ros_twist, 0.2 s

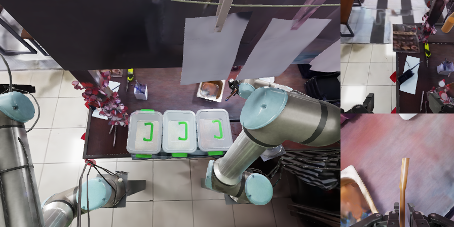R 536 -383 115, 0 -1 -100, -74 -67 1, 17. L 366 557 523, 46 -1 -89, 0 -100 1, 88. Camera 47 20 1094, 35 0 -94, -2 -100 0

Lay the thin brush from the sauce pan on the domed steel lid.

right_twist: {linear: {x: -0.032, y: -0.045, z: 0.000}, angular: {x: -0.02, y: -0.01, z: -0.09}}
right_gripper: {position: 0.000}
left_twist: {linear: {x: 0.000, y: 0.000, z: 0.000}, angular: {x: 0.00, y: 0.00, z: 0.00}}
left_gripper: {position: 0.088}
